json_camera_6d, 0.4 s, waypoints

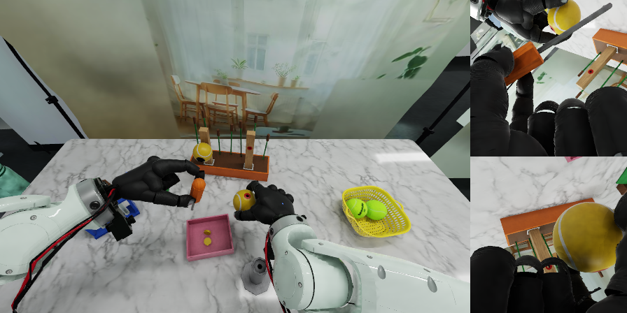R 30 130 518, -75 18 64, -38 67 -64, 59, tips -14 -103 204, -9 -179 195, -10 -130 105, 7 -131 92, 23 -123 99. L -75 68 380, 92 39 7, 24 -69 69, 18, tips -17 128 205, -27 162 189, -21 130 100, -12 126 85, 11 123 92. Camera 611, 0 -68 -74
{"right": {"position": [0.030, 0.130, 0.518], "rotation": [0.540, 0.723, 0.432, -0.381, 0.667, -0.640], "gripper": 0.059, "thumb": [-0.014, -0.103, 0.204], "index": [-0.009, -0.179, 0.195], "middle": [-0.010, -0.130, 0.105], "ring": [0.007, -0.131, 0.092], "little": [0.023, -0.123, 0.099]}, "left": {"position": [-0.075, 0.068, 0.380], "rotation": [-0.311, 0.615, 0.724, 0.240, -0.687, 0.686], "gripper": 0.018, "thumb": [-0.017, 0.128, 0.205], "index": [-0.027, 0.162, 0.189], "middle": [-0.021, 0.130, 0.100], "ring": [-0.012, 0.126, 0.085], "little": [0.011, 0.123, 0.092]}}

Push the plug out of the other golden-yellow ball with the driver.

{"right": {"position": [0.078, 0.165, 0.580], "rotation": [0.659, 0.598, 0.457, -0.200, 0.725, -0.659], "gripper": 0.016, "thumb": [-0.014, -0.103, 0.204], "index": [-0.009, -0.179, 0.195], "middle": [-0.010, -0.130, 0.105], "ring": [0.007, -0.131, 0.092], "little": [0.023, -0.123, 0.099]}, "left": {"position": [-0.075, 0.068, 0.380], "rotation": [-0.309, 0.616, 0.725, 0.242, -0.686, 0.686], "gripper": 0.000, "thumb": [-0.018, 0.129, 0.205], "index": [-0.027, 0.162, 0.189], "middle": [-0.021, 0.130, 0.100], "ring": [-0.012, 0.126, 0.085], "little": [0.011, 0.123, 0.092]}}
